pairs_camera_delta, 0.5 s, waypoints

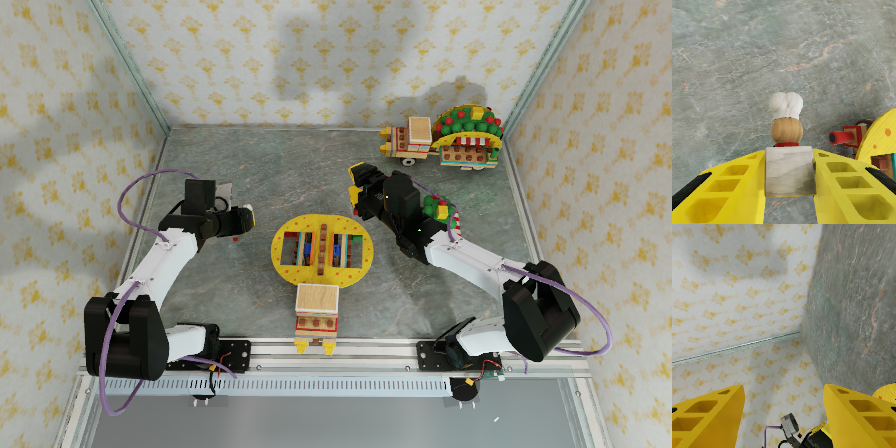R 42 -104 881, -55 -56 62, 4 72 69, 53. L -239 -11 953, 31 -9 95, 94 -12 -32, 27. Camera 954, 1 -49 -87

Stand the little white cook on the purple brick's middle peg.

R: position x=+0 y=-2 z=-2 rotation rx=+0.6 ry=-0.3 rz=+0.3 grip=+1 | L: position x=+52 y=-41 z=-17 rotation rx=+20.7 ry=+11.5 rz=+20.5 grip=-27
